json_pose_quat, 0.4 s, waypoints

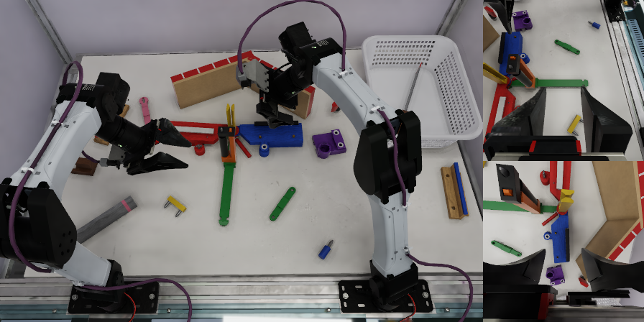R 422 -61 134, 10 59 -80, 99 -2 12, 80. L 255 137 203, -5 -64 -77, -100 8 0, 50. Camera -177 -14 929, 50 3 -87, 0 -100 -3
{"right": {"position": [0.422, -0.061, 0.134], "rotation": [0.179, -0.665, -0.677, -0.261], "gripper": 0.080}, "left": {"position": [0.255, 0.137, 0.203], "rotation": [0.249, 0.639, -0.690, 0.232], "gripper": 0.050}}

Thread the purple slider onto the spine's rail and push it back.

{"right": {"position": [0.424, -0.078, 0.077], "rotation": [0.178, -0.676, -0.688, -0.197]}, "left": {"rotation": [0.249, 0.640, -0.689, 0.232]}}
